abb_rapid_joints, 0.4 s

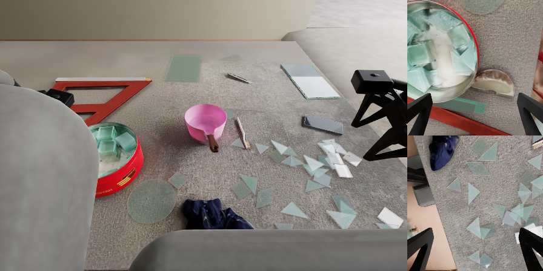R joints -68 113 -60 -142 34 26 -62, 329 -256 320, 8 33 -94, 96 -27 -1, 89. L joints -38 112 -38 -118 17 -5 -69, 380 409 271, 1 -14 -99, -100 1 -1, 89. Torso joints 667. Base. Camera 62 59 603, 70 -1 -72, -1 -100 0
T_ROB_R: MoveAbsJ [-67.7,112.5,-60.5,-141.8,34.4,26.1,-61.8], vmax, fine, tool0;
T_ROB_R: g_MoveTo 89.3;
T_ROB_L: MoveAbsJ [-38.2,111.8,-37.8,-118.3,17.2,-5.2,-68.9], vmax, fine, tool0;
T_ROB_L: g_MoveTo 89.0;
Set_torso [666.7];
Set_base [0.0,0.0,0.0];

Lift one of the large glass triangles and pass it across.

T_ROB_L: g_MoveTo 88.9;
Set_base [19.6,-2.0,-0.1];
